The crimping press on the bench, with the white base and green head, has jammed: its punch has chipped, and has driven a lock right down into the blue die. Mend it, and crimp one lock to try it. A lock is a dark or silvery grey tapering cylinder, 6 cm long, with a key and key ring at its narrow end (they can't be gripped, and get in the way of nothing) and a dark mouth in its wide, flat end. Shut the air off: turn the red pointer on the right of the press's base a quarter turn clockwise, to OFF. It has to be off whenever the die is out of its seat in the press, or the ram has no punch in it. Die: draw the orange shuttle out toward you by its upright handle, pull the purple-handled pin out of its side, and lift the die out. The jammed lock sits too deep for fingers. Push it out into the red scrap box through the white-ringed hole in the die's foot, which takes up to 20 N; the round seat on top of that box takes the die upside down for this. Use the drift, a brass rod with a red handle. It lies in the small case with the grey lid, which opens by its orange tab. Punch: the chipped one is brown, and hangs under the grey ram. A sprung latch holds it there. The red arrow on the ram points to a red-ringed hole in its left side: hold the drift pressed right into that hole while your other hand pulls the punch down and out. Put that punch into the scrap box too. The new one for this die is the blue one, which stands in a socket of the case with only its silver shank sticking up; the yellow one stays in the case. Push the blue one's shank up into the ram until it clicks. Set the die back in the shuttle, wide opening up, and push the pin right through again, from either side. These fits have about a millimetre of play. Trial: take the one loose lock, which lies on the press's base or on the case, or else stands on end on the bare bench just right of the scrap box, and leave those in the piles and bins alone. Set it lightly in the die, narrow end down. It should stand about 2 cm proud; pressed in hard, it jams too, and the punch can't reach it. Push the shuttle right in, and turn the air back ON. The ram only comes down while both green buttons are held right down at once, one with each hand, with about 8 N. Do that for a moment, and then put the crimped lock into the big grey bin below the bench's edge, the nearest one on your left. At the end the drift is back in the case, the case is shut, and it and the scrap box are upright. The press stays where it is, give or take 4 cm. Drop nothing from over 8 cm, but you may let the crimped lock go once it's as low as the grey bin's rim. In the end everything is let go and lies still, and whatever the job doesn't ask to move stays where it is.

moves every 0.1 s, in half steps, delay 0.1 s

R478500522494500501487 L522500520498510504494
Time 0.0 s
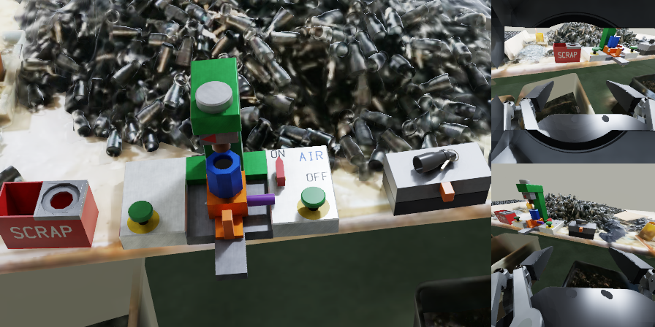C547 R573682361466524591594500535099e602695212 L411695346520531593598496481099e408699196

R455500546486500501487 L545500538495520506494
R421490571482496502469e651426619 L569498561491530507486e376464577
R406492583478496500476 L583500574489536509489e351442606
R401506589472496497463e649368705 L587502579489538513483
R405506589472496497474e586392717 L583506578489536511488
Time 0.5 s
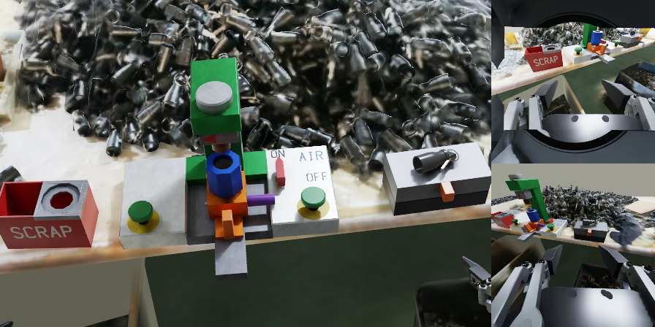C547 R555681378465539585594509534059e623683240 L430694361542540582589501454081e386691216

R413504592474498498468 L583502580489536511483e401414653
R408504596472498499479e492438706 L581502582489538511488e424414662
R400504601470498499477e474418706 L574502583491536515482
R397508609470498497486e452414704 L576502586489536513488
R391514612470500495483e427418698 L584494586489536509483e524474671
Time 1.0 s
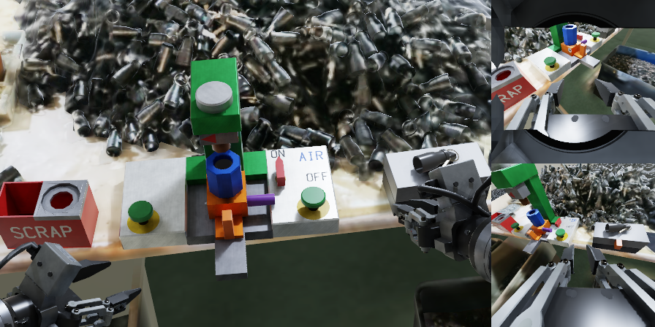C547 R533683398462556574593518533018e626665285 L453695380562552558567503426056e373678257

R391518612471500493489e411420678 L578496588489534511488e534458666
R402520599476500494487 L565500579491530511485
R415528590478502496493 L556498568491526507491
R424530575480502498500 L535502552493518505492
R437524566484502496500 L522500538496510504495e521460554
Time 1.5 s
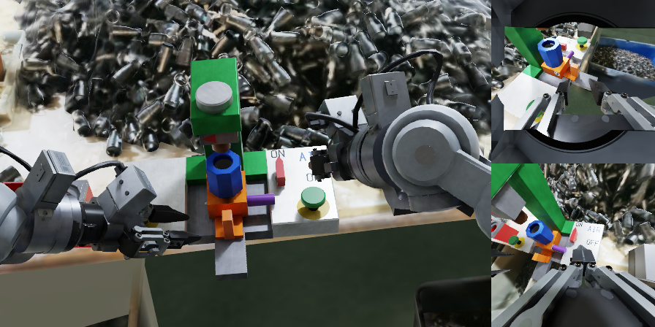C547 R506688420463572559593523530000e606651319 L471693397571561535544501410038e381672289

R459520548490502497500 L506504521e502466524
R472514536492502497500 L499502508
R490508517e481470514 L496504502
R499498508
R504500504
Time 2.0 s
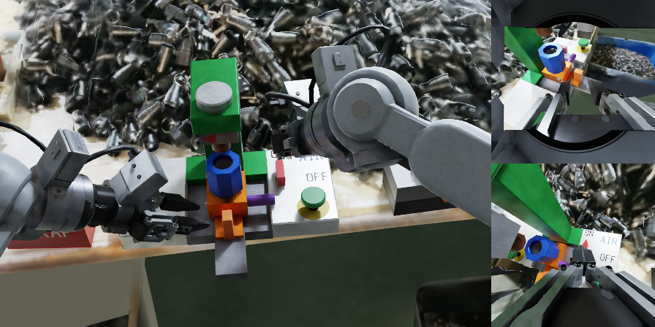C547 R499691427465576555593523528000e595643328 L472694400571562533542500409035e383667295

hold
hold
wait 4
R485516511
R470532521
R472544521
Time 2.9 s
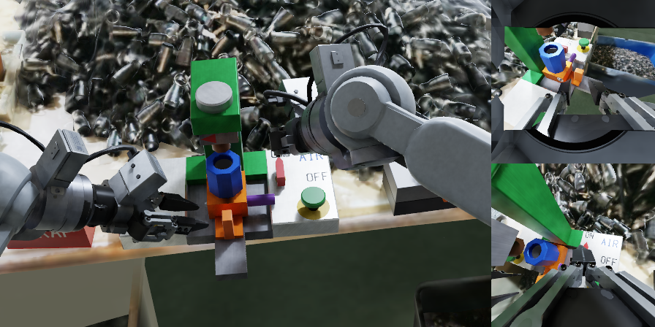C547 R496693430464576555593524528000e592642329 L472694400571562534542500409035e383667295

R482546520e477482512
R492542517e485472509
R499536514
R501524506
R502510502
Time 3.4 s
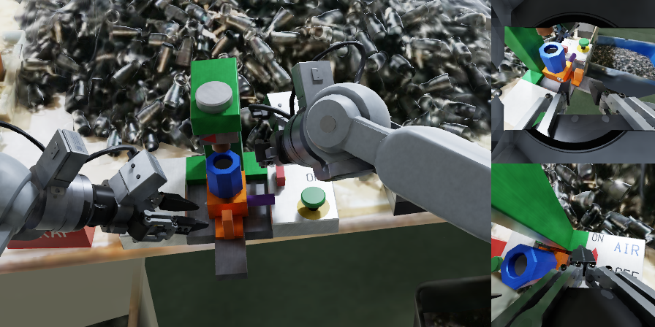C547 R493702433465576554593524528000e587641332 L472694400571562534542500409035e383667295

hold
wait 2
R508504503
R516504506
R521506508
R523504508e508466499 Le490478501
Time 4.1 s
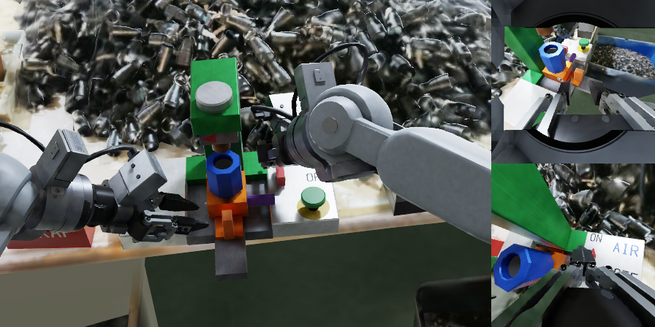C547 R494703434464576555593524528000e588640331 L472694400571562534542500409035e383667295

R524504502e510458497 Le488472501
R534504501
R532508497
R529510493
R523510486e515470493 Le494480501
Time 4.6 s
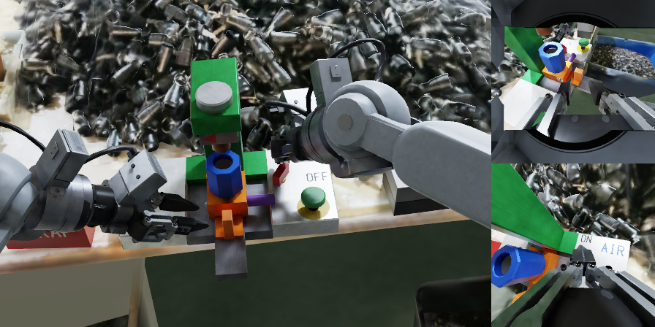C547 R499702435464575555593524528000e591635330 L472694400571562533542500409035e381663294

R520512482e515464493 Le492474501
R516512475
R511512473
R505512470 L514512505
R501512468e509478493 L527522511e510494517
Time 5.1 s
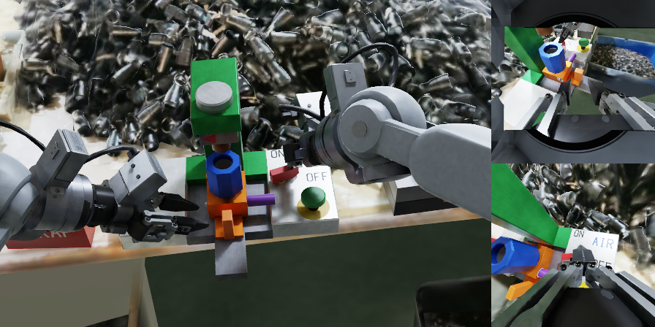C547 R503701432465575556593523527000e595630328 L472694401571562534543501410035e381661295

R498514476e502474496 L537532510e514494521
R498516482496496498500 L533530511
R505494472494498497500 L533528513
R512470459 L533530513500502502500
R514454455 L518522506
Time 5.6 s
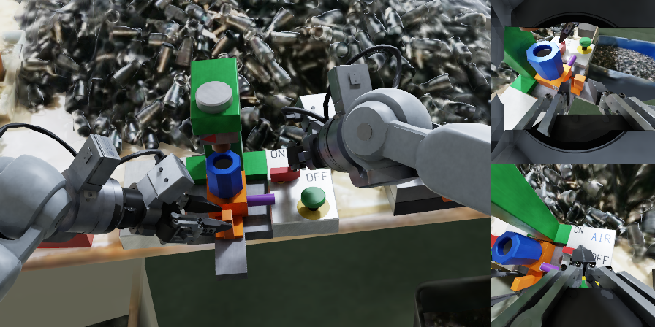C547 R505699427466576555594523527000e597625326 L481701404571562533542501409035e384661299

R513444465 L506508501
R506460480e518468484 Le496484502
R499486490e505478492 Le496484502
R499502494
R496502496
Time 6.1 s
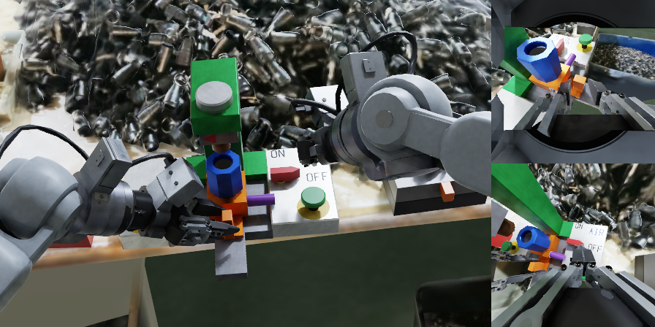C547 R507691423466576555594523527000e601620323 L482702404571562533542501409035e385660301

R494498497
R496498498
R496498498
hold
hold
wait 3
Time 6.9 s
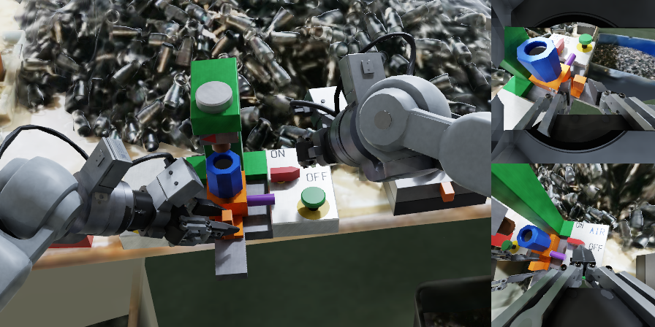C547 R507691423465576554593523527000e602620323 L482703404571562533542501409035e385660300

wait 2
R514494497503486494514 L501500486
R526488497505474488508 L501500470500500498500
R550480505508466483512 L503502444
R558478504508458477507e498418476 L507502424
R566474506508456477515e482390474 L514502415e462488454
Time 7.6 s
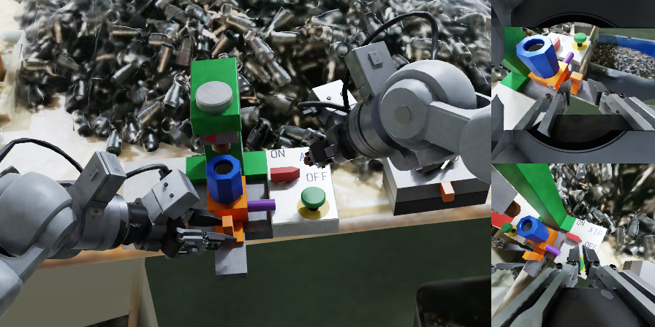C547 R512689420459578547584512553012e603615320 L481702395571562535543501410035e380660294

R575474509509456471511 L516502413e464484454
R577482509509456473512 L514502415
R566480504508456475507 L514500417
R564482506508456475509e475452492 L514502433
R562484506508454475506e468454495 L513502449
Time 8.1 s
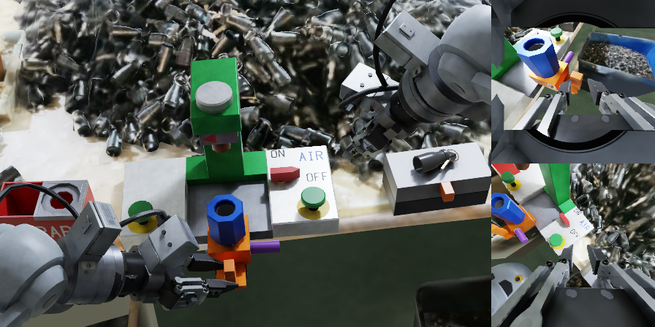C547 R526683420459584535553491584029e600599317 L482702378571562535543501410035e373657284

R570492507509456473509 L511502471e491478493
R570496507508456475506 L509500485e496474504
R564500504508454475506 L491478489
R564502504508454475500 L473456485
R562502504508454477500 L463444486
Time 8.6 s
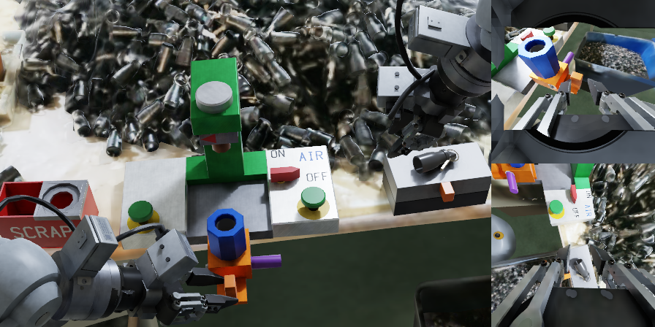C547 R541682419466591525507476597039e594594317 L480699373571562533542500409035e370653280

R562504504508456477500 L463444490
R556506503506462476500 L478468494e489468485
R548506501506466480500e503512506 L494488499e494472497
R534506501505476486500e508514503
R524504502503484492500
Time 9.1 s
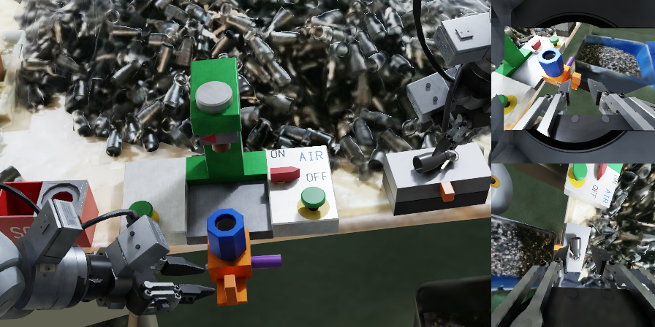C547 R554683419475595520470472591039e593594318 L475692372571562533542500409035e367647276

R510502501500492496500
R506502503
R504504500
hold
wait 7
R496524504500496500500
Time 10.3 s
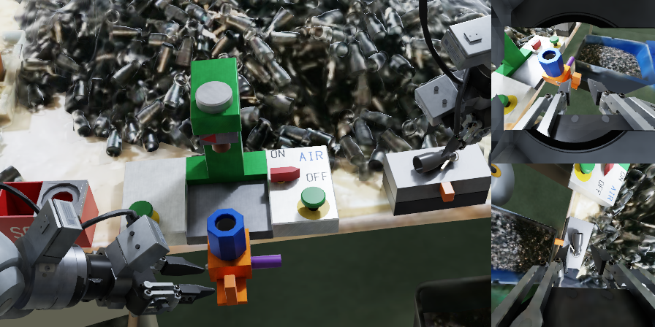C547 R555683420476595520467473590039e593595319 L475692372571562533542500409035e367647276

R491548505500492500500
R489552505500492498500
R491538505
R493526505
R495526506
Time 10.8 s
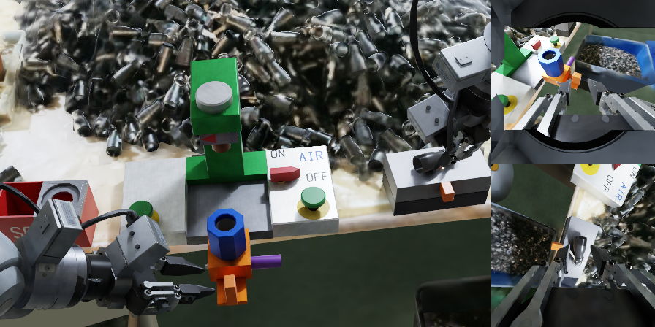C547 R553693421475595519463473589039e592599321 L475692372571562533542500409035e367647276

R496516504
R498506502e502510504
Re504508502
hold
hold
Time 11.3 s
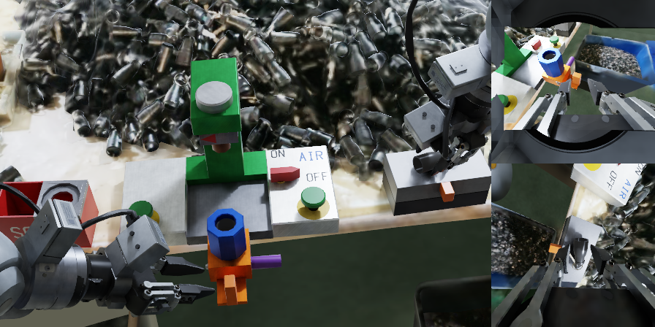C547 R553695421476595519462473589039e592601322 L475692372571562533542500409035e367647276

hold
hold
R500500500498500500460
R500500500498500500460
R496500502500500502472
R494500499500500502475
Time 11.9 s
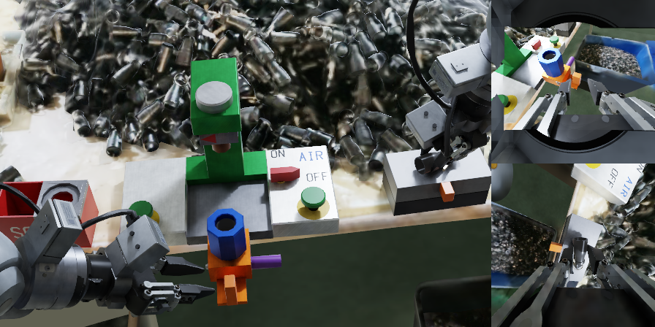C547 R554695421476595518463474589026e592601322 L475692372571562533542500409035e367647276

R494500499500500502475
R494500499500500502475
R492480499
R490462499
R459462506502512500490
R427474511502524500490
R403488503500524500490
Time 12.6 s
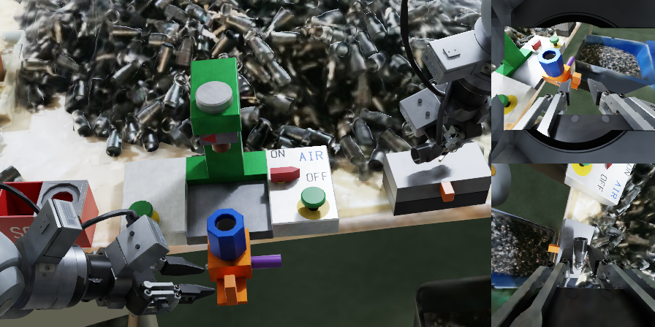C547 R547690422478595521472474592026e589599323 L475692372571562533542500409035e367647276

R405492503502526500490e469496513
R409498503502526500490e470504515
R409506501500524502490
R438528498498514502490
R472544497
